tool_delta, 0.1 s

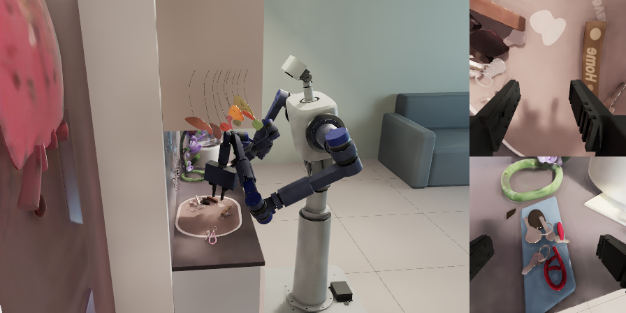R -16 795 2059, -79 60 14, 17 -1 99, 75. L -75 800 1678, -15 99 5, 87 15 -46, 36. Camera 871, 0 34 94, 100 0 0

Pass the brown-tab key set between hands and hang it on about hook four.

R500500500500500500501 L504536513486510482501
